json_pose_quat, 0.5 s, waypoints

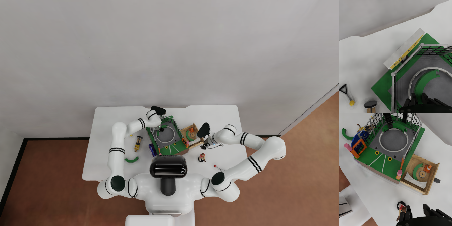R 286 -217 262, 17 21 -96, 82 -57 2, 31. L 435 78 153, 19 -2 -98, -35 -94 -5, 16. Camera -129 -25 1441, 48 2 -88, -1 -100 -2
{"right": {"position": [0.286, -0.217, 0.262], "rotation": [0.053, -0.878, -0.458, -0.124], "gripper": 0.031}, "left": {"position": [0.435, 0.078, 0.153], "rotation": [0.009, -0.980, 0.177, -0.095], "gripper": 0.016}}

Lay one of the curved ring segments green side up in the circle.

{"right": {"position": [0.285, -0.229, 0.257], "rotation": [-0.001, -0.880, -0.464, -0.098]}, "left": {"position": [0.436, 0.078, 0.140], "rotation": [0.041, -0.979, 0.180, -0.090], "gripper": 0.000}}
